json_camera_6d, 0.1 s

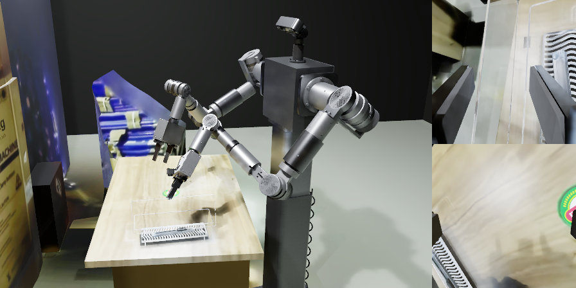R -229 61 1841, -33 94 1, 40 13 91, 79. L -155 175 1521, -45 85 -27, -24 17 95, 33. Camera 867, 0 -94 -34
{"right": {"position": [-0.229, 0.061, 1.841], "rotation": [-0.855, -0.307, 0.417, 0.395, 0.134, 0.909], "gripper": 0.079}, "left": {"position": [-0.155, 0.175, 1.521], "rotation": [-0.858, -0.498, -0.128, -0.242, 0.172, 0.955], "gripper": 0.033}}

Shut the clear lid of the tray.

{"right": {"position": [-0.229, 0.061, 1.841], "rotation": [-0.856, -0.307, 0.416, 0.394, 0.133, 0.909], "gripper": 0.080}, "left": {"position": [-0.157, 0.177, 1.536], "rotation": [-0.866, -0.492, -0.096, -0.217, 0.197, 0.956], "gripper": 0.033}}
